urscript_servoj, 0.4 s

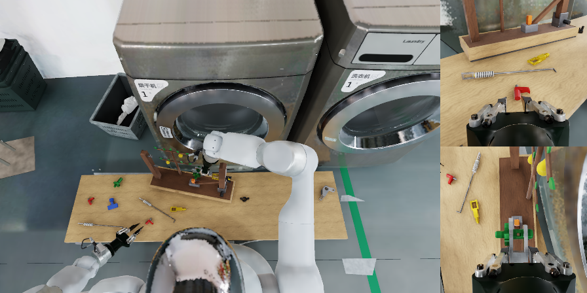R joints 50 86 -111 77 97 -33 -26, 518 53 345, 3 25 -97, 97 -24 -4, 30. L joints 72 -25 19 -65 -57 -43 29, 316 389 140, 67 -58 -46, -64 -77 3, 25. Camera 41 -41 1491, 47 1 -88, -3 -100 -2
servoj([0.8750, 1.4951, -1.9390, 1.3360, 1.7006, -0.5777, -0.4487]) # right
rq_move(176) # right
servoj([1.2554, -0.4379, 0.3317, -1.1277, -0.9896, -0.7465, 0.5024]) # left
rq_move(189) # left

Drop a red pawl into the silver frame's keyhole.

rq_move(255) # right
servoj([1.2125, -0.4788, 0.3356, -1.1119, -0.9474, -0.7061, 0.4923]) # left
rq_move(187) # left
